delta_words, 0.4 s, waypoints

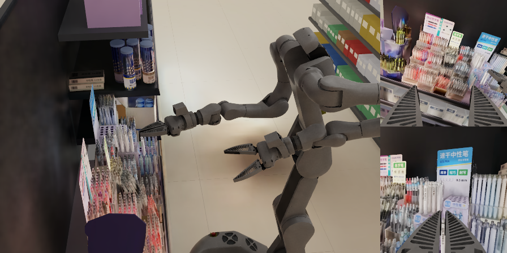R -201 1115 1581, -91 3 -40, -40 -3 91, 9. L 154 1083 1324, -94 32 -12, -21 -28 94, 119. Camera 1385, 0 56 83, 100 0 0

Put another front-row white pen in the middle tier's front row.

R right 2 up 4 tipaway 0 open 11
